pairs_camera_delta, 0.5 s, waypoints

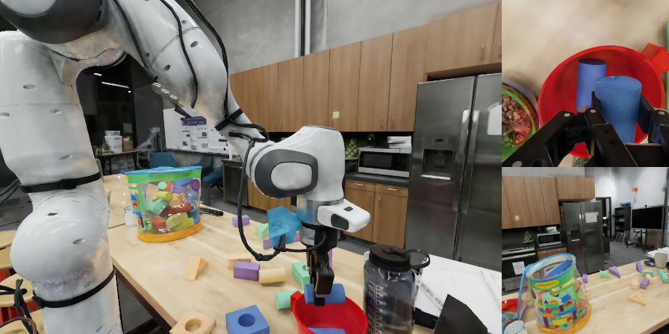R 138 265 506, 2 99 16, 5 -16 99, 37. Camera 452, -3 -99 -15

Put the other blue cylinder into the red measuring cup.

position x=+8 y=-1 z=-2 rotation rx=-0.2 ry=+2.3 rz=-0.4 grip=-36
